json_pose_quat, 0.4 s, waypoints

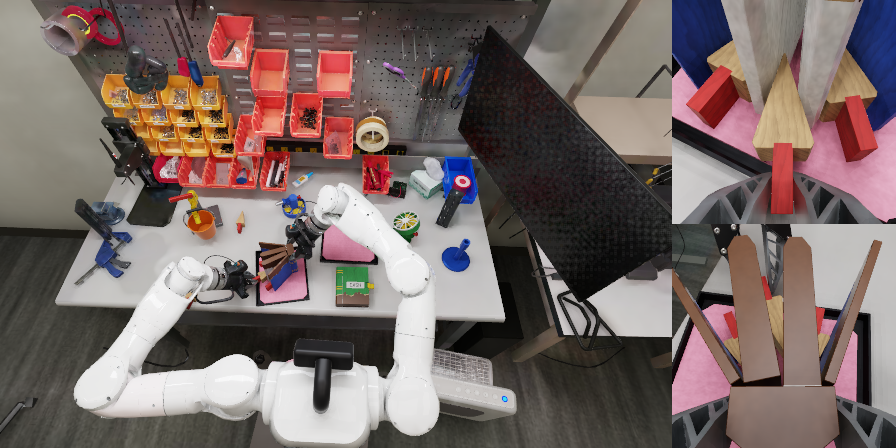R 454 152 125, -20 55 -81, 94 35 1, 44. L 380 284 36, 36 -48 -80, -80 -60 0, 10. Camera -113 -34 1198, 54 3 -84, 7 -100 1
{"right": {"position": [0.454, 0.152, 0.125], "rotation": [0.250, -0.541, -0.783, -0.178], "gripper": 0.044}, "left": {"position": [0.380, 0.284, 0.036], "rotation": [0.141, 0.848, -0.426, 0.281], "gripper": 0.010}}

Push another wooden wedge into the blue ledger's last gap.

{"right": {"position": [0.453, 0.152, 0.125], "rotation": [0.252, -0.541, -0.782, -0.179], "gripper": 0.000}, "left": {"position": [0.387, 0.265, 0.036], "rotation": [0.144, 0.846, -0.429, 0.283], "gripper": 0.000}}
